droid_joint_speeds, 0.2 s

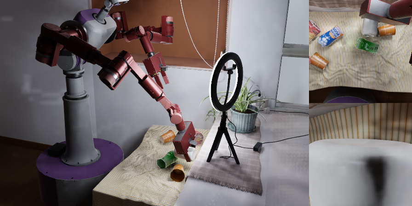R joints 19 83 132 44 -49 20 29, 640 -131 96, 24 28 -93, -10 -95 -31, 75. L joints -50 104 164 84 107 107 -94, 469 -77 448, 43 0 -91, 2 -100 1, 92. Camera 1000 -1676 957, -32 88 -34, 94 34 0

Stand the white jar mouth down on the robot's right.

[0.13, -0.03, -0.04, 0.12, 0.00, 0.01, 0.06, 0.19, 0.00, 0.00, 0.00, 0.00, 0.00, 0.00, 0.00, 0.00]
